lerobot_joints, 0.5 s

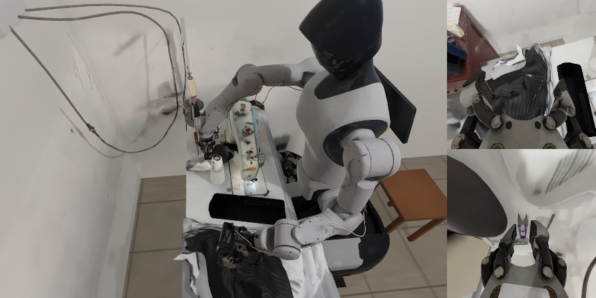R joints -168 91 87 -55 1 -37 10, 494 -282 22, 1 -17 -98, 100 3 0, 27. L joints 83 -84 -117 -117 61 -35 -70, 455 351 225, 78 -21 -59, -27 -96 -1, 121. Camera 476 669 1108, -5 -65 -75, -100 9 -1
{"right_j1.pos": -168.2, "right_j2.pos": 91.2, "right_j3.pos": 87.1, "right_j4.pos": -55.2, "right_j5.pos": 0.6, "right_j6.pos": -37.1, "right_j7.pos": 9.8, "right_grip.pos": 22, "left_j1.pos": 82.7, "left_j2.pos": -84.1, "left_j3.pos": -117.4, "left_j4.pos": -116.5, "left_j5.pos": 60.9, "left_j6.pos": -35.0, "left_j7.pos": -70.1, "left_grip.pos": 100}

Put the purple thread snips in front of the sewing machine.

{"right_j1.pos": -170.7, "right_j2.pos": 93.9, "right_j3.pos": 85.2, "right_j4.pos": -53.3, "right_j5.pos": 3.9, "right_j6.pos": -35.9, "right_j7.pos": 23.1, "right_grip.pos": 28, "left_j1.pos": 82.7, "left_j2.pos": -84.1, "left_j3.pos": -117.4, "left_j4.pos": -116.5, "left_j5.pos": 60.9, "left_j6.pos": -35.0, "left_j7.pos": -70.1, "left_grip.pos": 100}
